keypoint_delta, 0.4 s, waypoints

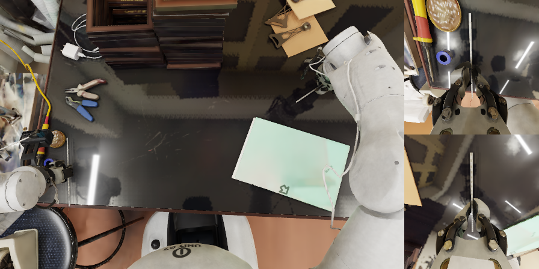R 378 746 307, 21 97 13, 56 -1 -83, 3. L -393 744 41, -4 97 24, 99 1 13, 3. Camera 775, 0 98 19, 100 0 0

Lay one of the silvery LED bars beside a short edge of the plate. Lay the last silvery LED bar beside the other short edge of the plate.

R500484501504499500499500507 L501485502496500502505500503
